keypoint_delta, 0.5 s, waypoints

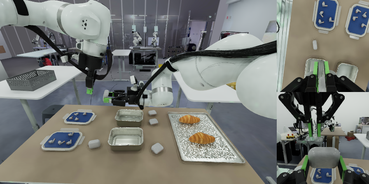R -162 295 542, -99 -10 -13, -13 2 99, 60. L -224 244 511, -26 96 -4, -17 0 98, 11. Camera 575, 0 44 90, 100 -1 0

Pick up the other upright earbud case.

R567470475545675547559676467 L465642464529507535549508477
